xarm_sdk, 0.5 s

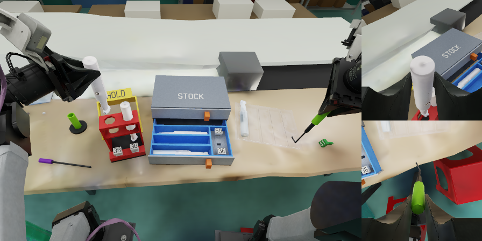R 256 -333 313, 47 -10 -87, -22 -98 0, 17. L 274 218 370, 83 -56 2, -55 -82 -17, 30. Camera -69 -6 628, 64 3 -77, 7 -100 2
right.set_servo_cartesian([255.5, -332.6, 312.7, -179.9, -29.0, -12.6])
right.set_gripper_position(163)
left.set_servo_cartesian([273.9, 218.2, 370.1, -83.7, -80.2, -130.2])
left.set_gripper_position(290)

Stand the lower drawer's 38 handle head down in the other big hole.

right.set_servo_cartesian([255.7, -332.6, 312.8, -179.9, -29.0, -12.6])
right.set_gripper_position(0)
left.set_servo_cartesian([281.2, 230.2, 351.6, -69.3, -83.2, -142.4])
left.set_gripper_position(0)
